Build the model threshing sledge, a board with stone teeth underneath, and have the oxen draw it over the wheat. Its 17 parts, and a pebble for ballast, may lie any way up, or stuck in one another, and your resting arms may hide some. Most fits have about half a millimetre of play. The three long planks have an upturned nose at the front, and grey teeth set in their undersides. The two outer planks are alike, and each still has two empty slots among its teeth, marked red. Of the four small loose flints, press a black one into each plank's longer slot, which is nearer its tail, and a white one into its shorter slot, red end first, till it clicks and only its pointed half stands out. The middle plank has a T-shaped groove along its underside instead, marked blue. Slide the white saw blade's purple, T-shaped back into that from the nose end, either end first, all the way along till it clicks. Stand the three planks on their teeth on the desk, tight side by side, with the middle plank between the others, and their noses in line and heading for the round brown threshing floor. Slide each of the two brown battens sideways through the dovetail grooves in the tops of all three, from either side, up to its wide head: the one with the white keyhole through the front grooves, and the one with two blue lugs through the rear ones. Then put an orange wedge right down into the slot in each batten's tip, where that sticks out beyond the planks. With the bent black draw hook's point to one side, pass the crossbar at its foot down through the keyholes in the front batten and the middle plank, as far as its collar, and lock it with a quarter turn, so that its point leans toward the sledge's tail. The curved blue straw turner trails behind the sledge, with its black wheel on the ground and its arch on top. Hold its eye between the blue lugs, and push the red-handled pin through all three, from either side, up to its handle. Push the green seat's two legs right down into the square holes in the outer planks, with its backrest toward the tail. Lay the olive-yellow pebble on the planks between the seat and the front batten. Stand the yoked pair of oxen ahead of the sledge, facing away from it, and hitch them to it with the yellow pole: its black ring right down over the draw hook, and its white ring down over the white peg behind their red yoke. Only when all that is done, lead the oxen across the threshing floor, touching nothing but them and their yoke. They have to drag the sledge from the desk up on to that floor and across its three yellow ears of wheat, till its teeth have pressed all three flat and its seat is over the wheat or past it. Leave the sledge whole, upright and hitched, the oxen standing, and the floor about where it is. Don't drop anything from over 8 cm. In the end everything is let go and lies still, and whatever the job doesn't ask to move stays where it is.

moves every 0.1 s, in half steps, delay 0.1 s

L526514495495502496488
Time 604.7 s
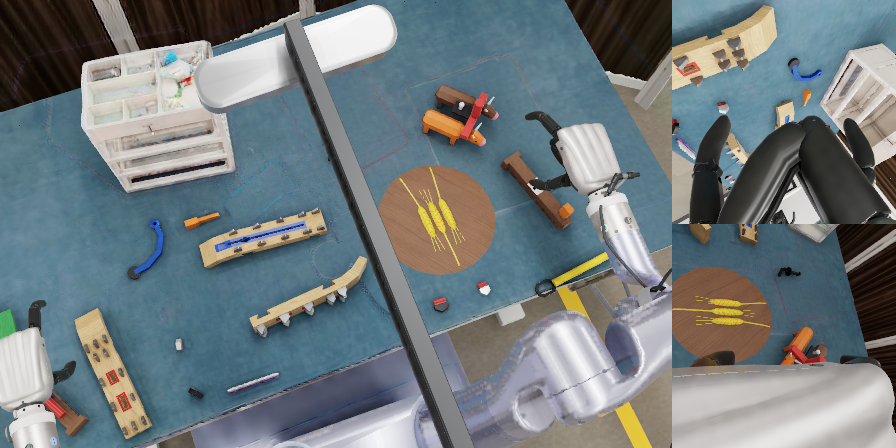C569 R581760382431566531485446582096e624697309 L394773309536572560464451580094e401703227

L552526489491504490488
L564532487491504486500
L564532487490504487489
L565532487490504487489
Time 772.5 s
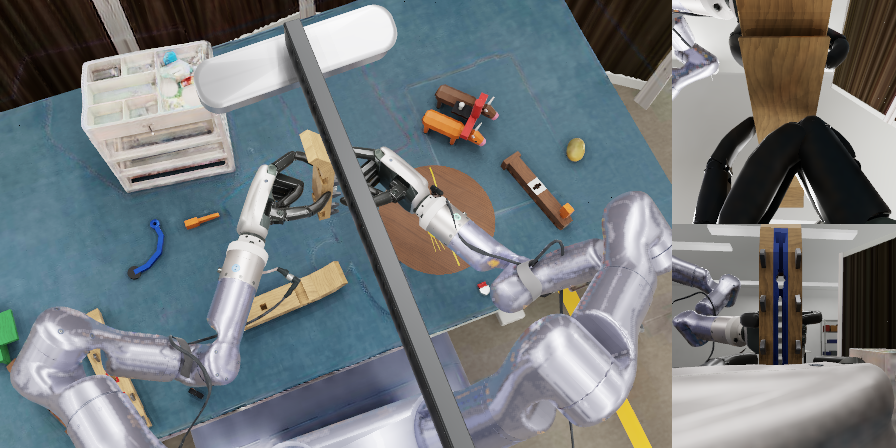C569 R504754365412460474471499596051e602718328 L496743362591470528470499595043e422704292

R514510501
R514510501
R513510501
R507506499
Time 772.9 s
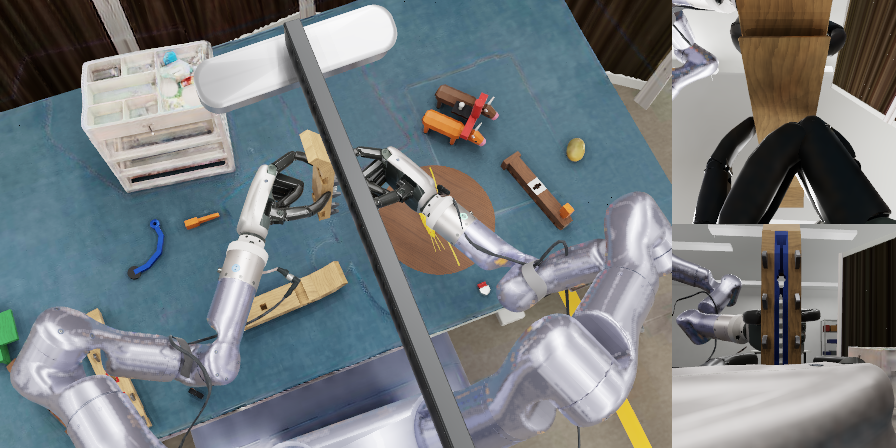C569 R507755366412460474471499596051e602718328 L496743362591470528470499595043e422704292

R503504497
R501504496
R500504496
R499504497
R499504497
R500504496
R501504496
R501504498
R499504497
R500504496
R500504496
R499504497
R499504497 L487518495500498515490
R500504496 L474534490501496530490
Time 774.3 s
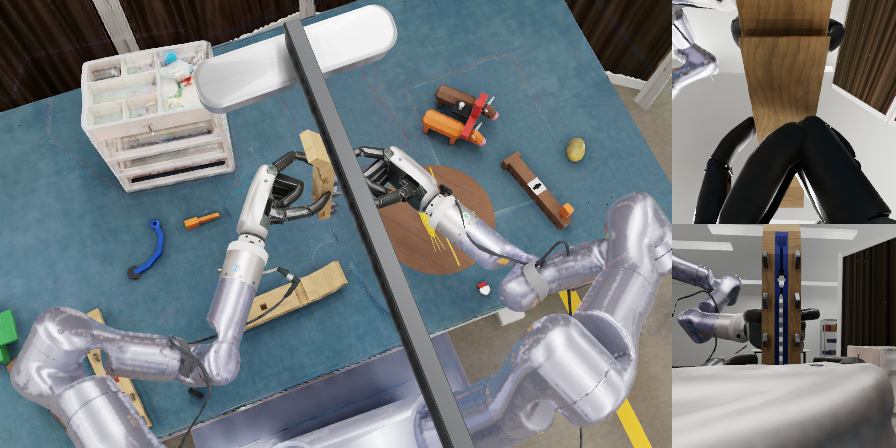C569 R507755366412460474472499596051e603717328 L495744361592474529470497595043e422703292

R500504496 L470540490501494535490
R501504498 L471538491501494535490
R501504498 L474542490497496533490
R500504496 L477546488497496533490
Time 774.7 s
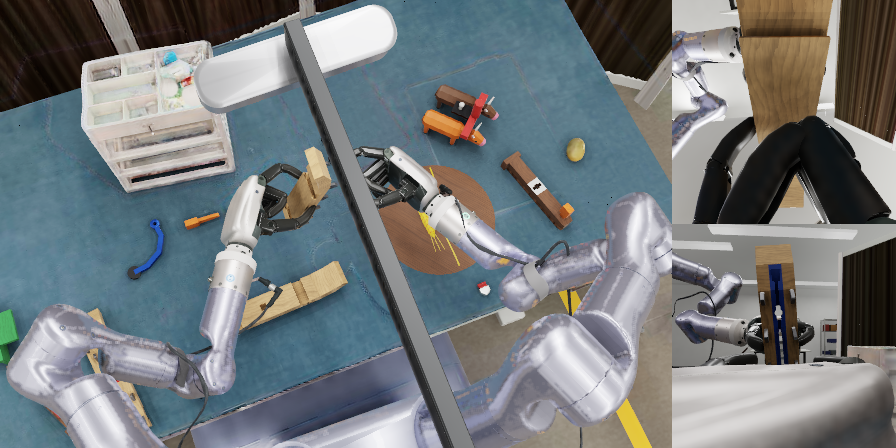C569 R507755366412460474472499596051e603717328 L489754359595500532468489594043e423703293

R500504496 L478548489497494533490
R499504497 L483550489494494532490
R499504497 L487554488491494533490
R500504496 L487554488491494533490
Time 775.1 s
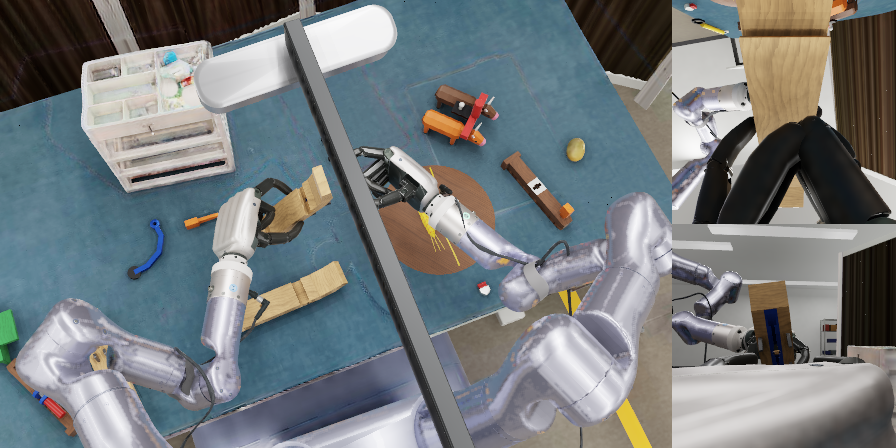C569 R507755366412460474472499596051e603717328 L484764357590525536467484593043e427704295

R500504496 L488554487492494531490
R499504497 L487554488492494531490
R499504497 L487554488489494532490
R500504496 L487552488487494532490
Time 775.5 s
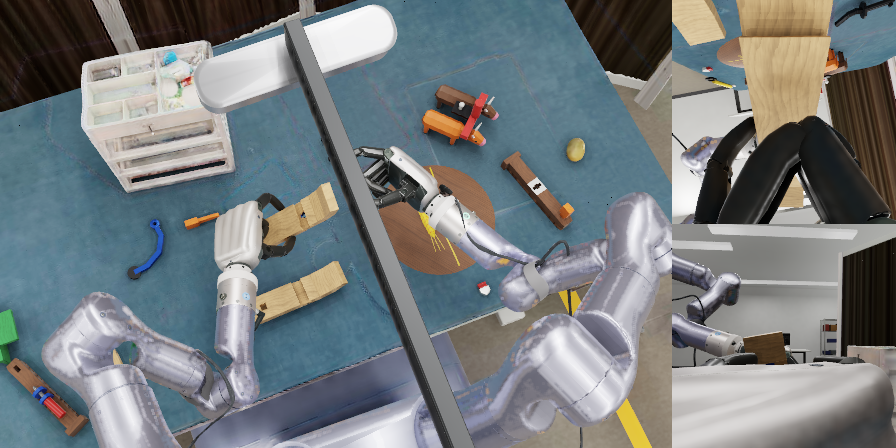C569 R507755366412461474472499596051e603717328 L480776354579549537467482593043e433707298

R500504496 L489546489486494531490e529518507
R501504498 L489544489484494530490e529514507
R501504498 L487540488483492527490
R499504497 L486540488481492527490
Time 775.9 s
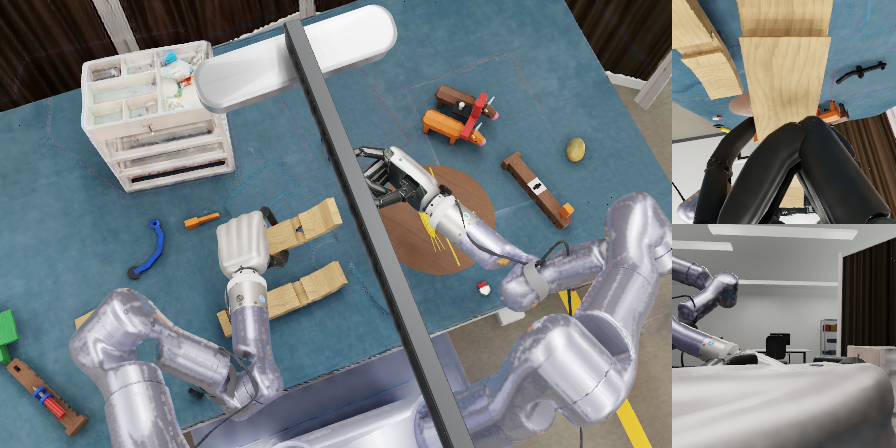C569 R507755366412460474472499596052e603717328 L476785352563570533467485593043e439709300

R500504496 L487536488479494526490
R500504496 L487536488479494526490
R499504497 L489534489479494526490
R499504497 L489536489479494526490
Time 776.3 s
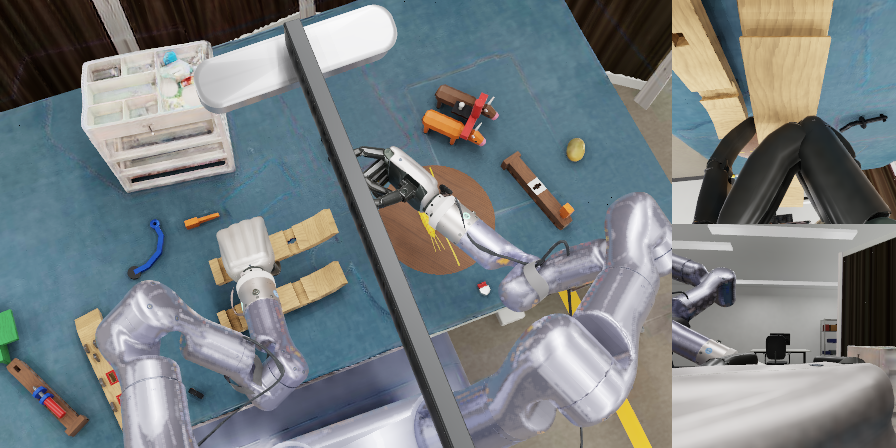C569 R507755366412460474472499596052e603717328 L472793350545586524464493593043e446710302

R500504496 L493534491483494521490
R500504496 L497532492487496516490
R499504497 L497528492488496513490
R499504497 L500518496493498506490
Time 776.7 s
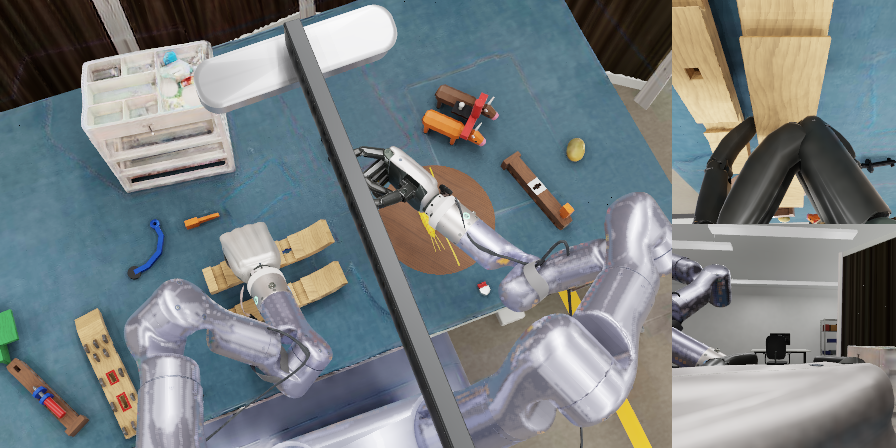C569 R507755366412461474472499596052e603717328 L470799348532594516462497592043e453711303

R499504497 L503514499
R499504497 L503516499
R500504496 L501518498
R501502498 L501518498
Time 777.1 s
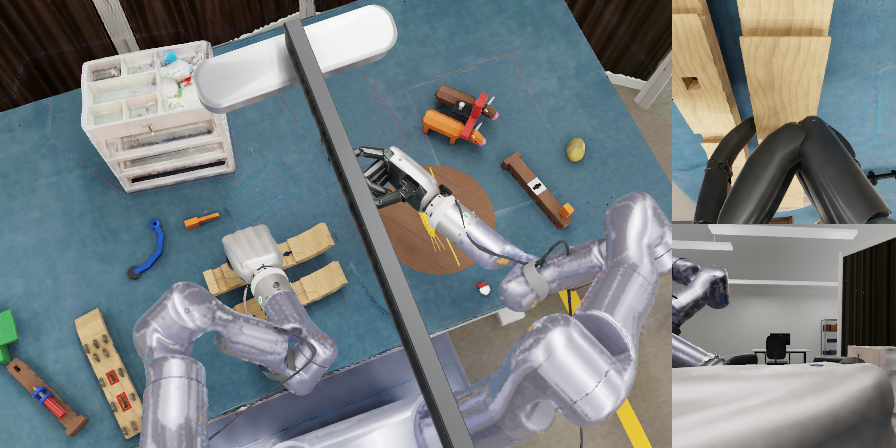C569 R507756366412461473471499596052e603717328 L471802348531594515462498592043e455713303

L501516498
L501516498
L501510498e510498502
L500504500e509494504
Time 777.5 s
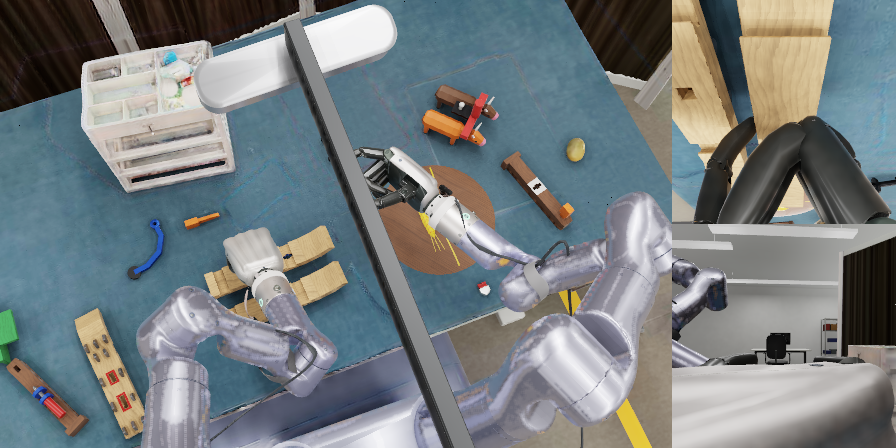C569 R507756366412461473471499596052e603717328 L471805348532594515461498592043e455715302

hold
hold
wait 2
L496510500500498500490
L493520501498496499490
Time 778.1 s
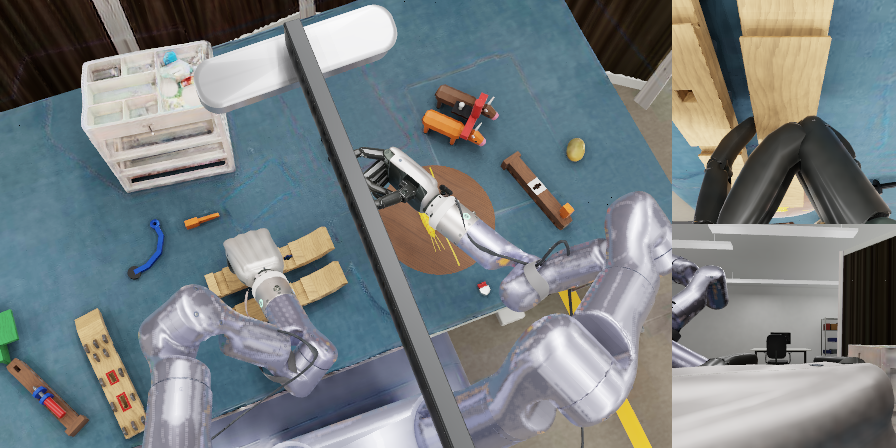C569 R507756366412461473471499596052e603717328 L470805348531594515461498592043e456715302

L497518497498498499514
L500508496
L501502498500500500508
L501502498
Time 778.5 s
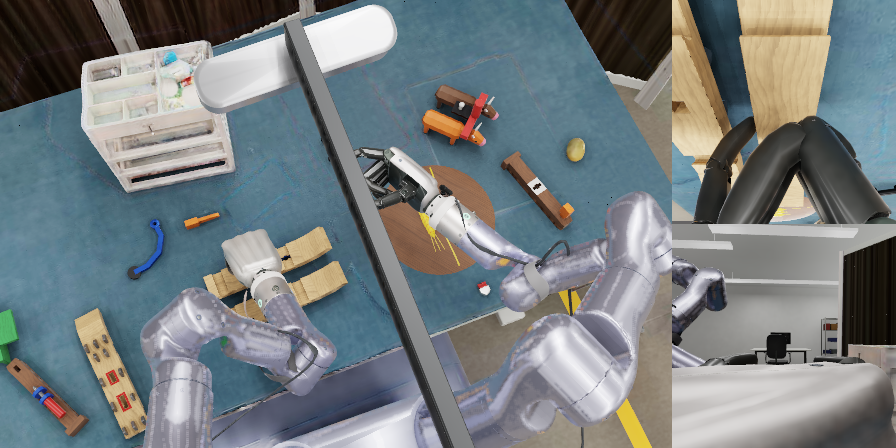C569 R507756366412461473471499596052e603717328 L470807348531594515460498592045e457716302

L501502498500500500508
L501502496498500499508
L501502496498500499506e507492505
Le507494503
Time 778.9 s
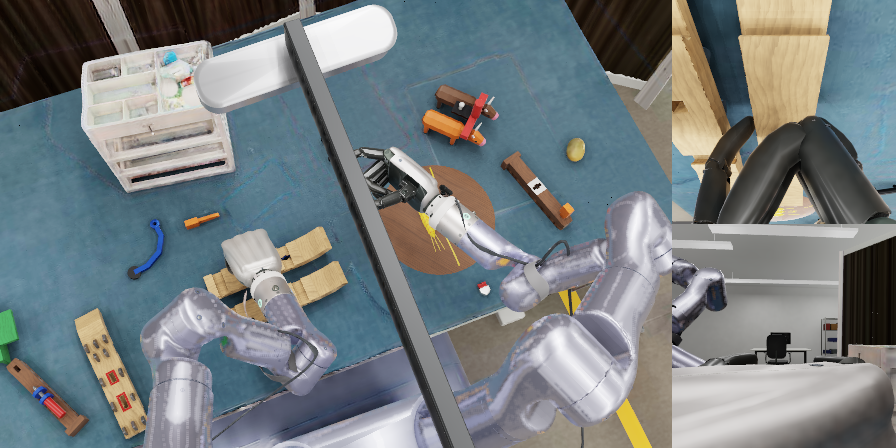C569 R507756366412461473471499596052e603717328 L469807348531594515460499591050e457715302

L499490497
L493478495
L489470496
L489470496
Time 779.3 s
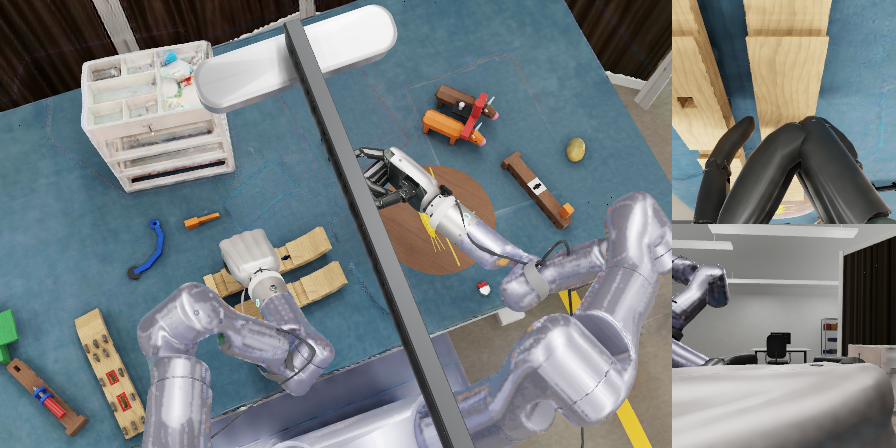C569 R507756366412461473471499596052e603717328 L468803347531594515460499592050e456712303

L495484496
L498496499
hold
L503502497
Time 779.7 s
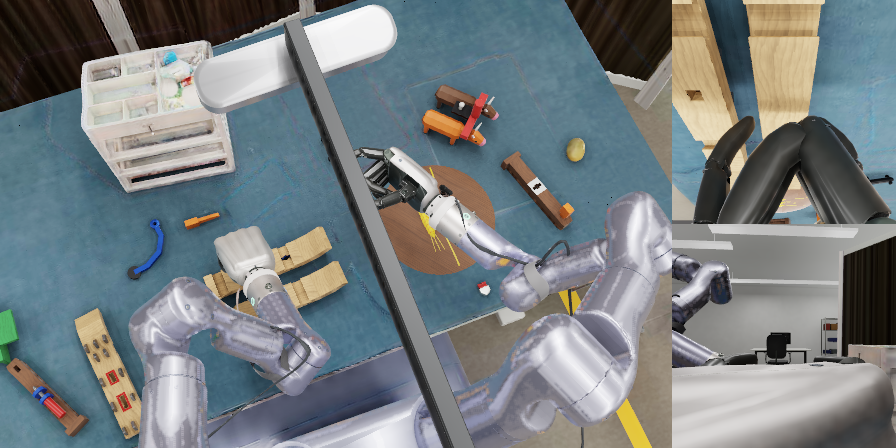C569 R507756366412461473471499596052e603717328 L467801347531594515460499592050e453709304

L503502497
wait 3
L486494477492514503491
L468486455484528509491
L454478449480530512487
L455476452480530512489
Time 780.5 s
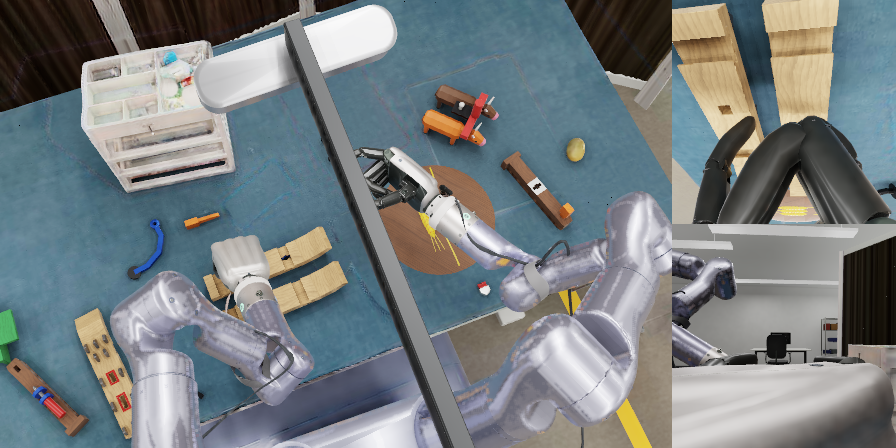C569 R507756366412461473471499596052e603717328 L463799339528596501475507597040e448703304

L455478452481532510500
L455480452482532508500
L455486452485534505500
L454490454488536502500
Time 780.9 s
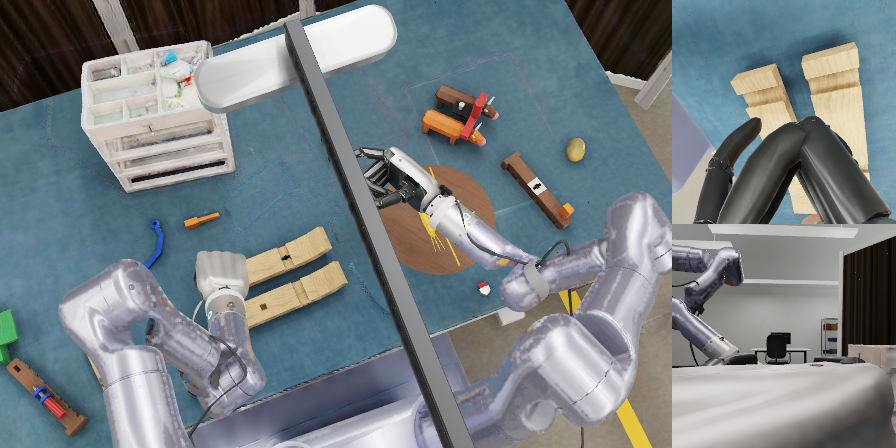C569 R507756366412461473471499596052e603717328 L455796329521596482499518598036e437692303

L453496455491536496500
L454500458494536493500
L452506453499536493500
L452508446500536494500
